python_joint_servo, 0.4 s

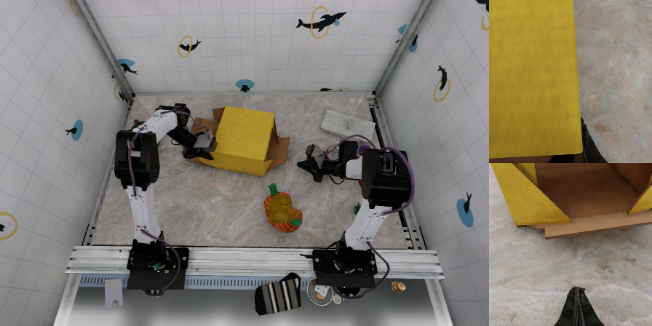R joints -3 108 40 11 -60 -53, 349 -190 43, 35 83 -42, 92 -39 0, 0. L joints -7 123 92 -67 40 100, 362 154 76, -17 -63 -76, -97 24 3, 2. Camera -165 -14 946, 50 4 -87, 2 -100 -3
right.servo_j([-0.057, 1.879, 0.705, 0.184, -1.039, -0.919])
right.gripper.move(0.000)
left.servo_j([-0.130, 2.148, 1.606, -1.171, 0.704, 1.737])
left.gripper.move(0.002)

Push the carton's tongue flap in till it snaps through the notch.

right.servo_j([-0.012, 1.909, 0.677, 0.290, -1.032, -0.859])
left.servo_j([-0.133, 2.124, 1.588, -1.171, 0.696, 1.748])
left.gripper.move(0.000)
